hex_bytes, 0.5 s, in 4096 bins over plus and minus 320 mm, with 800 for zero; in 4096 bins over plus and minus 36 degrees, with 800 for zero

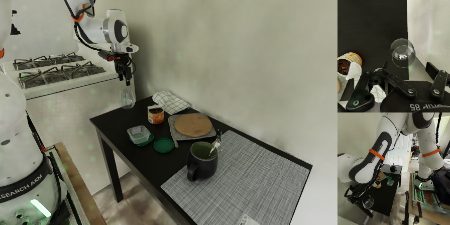R -242 341 875, 0 100 0, -59 0 80, 88. Camera 497, 1 52 86, 100 -1 0

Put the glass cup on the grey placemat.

8147EC91D82081E7F7006
